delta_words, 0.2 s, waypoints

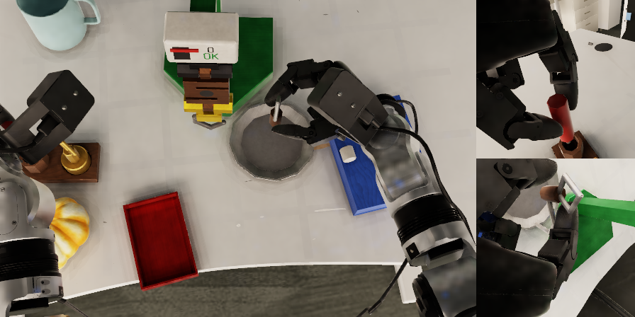R 48 683 309, -86 49 -16, -19 0 98, 29, tips 3 65 131, 1 102 126, -44 44 62. L -271 660 271, 4 99 11, 56 7 -83, 17, tips 17 -70 128, 17 -90 131, -33 -36 59. Camera 777, 0 94 35, 100 0 0

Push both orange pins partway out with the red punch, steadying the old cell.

R right 0 tipaway 0 open 13t500497501i500501500 L right 7 up 40 near 12 tipaway 1 tipleft 1 close 17i500500500
